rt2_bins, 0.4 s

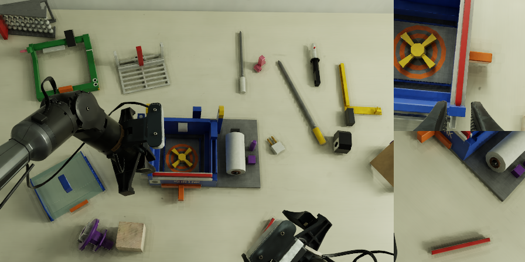R 125 -148 144, 55 31 -77, 69 -69 21, 99. L 268 69 118, -4 -45 -89, -99 -7 8, 19. Camera 3 2 849, 42 -3 -91, 0 -100 4

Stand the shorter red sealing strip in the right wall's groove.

0 129 124 118 128 155 80 44 139 132 145 90 149 161 145
